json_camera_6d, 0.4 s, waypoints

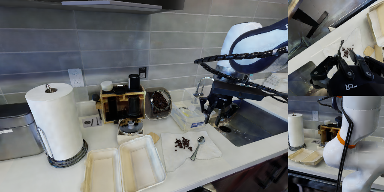R 266 101 551, -12 92 38, -96 -20 17, 35. Camera 550, 3 -89 -46
{"arm": {"position": [0.266, 0.101, 0.551], "rotation": [-0.235, 0.347, -0.908, -0.965, -0.198, 0.174], "gripper": 0.035}}

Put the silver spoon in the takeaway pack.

{"arm": {"position": [0.276, 0.200, 0.670], "rotation": [-0.544, 0.370, -0.753, -0.838, -0.271, 0.473], "gripper": 0.035}}
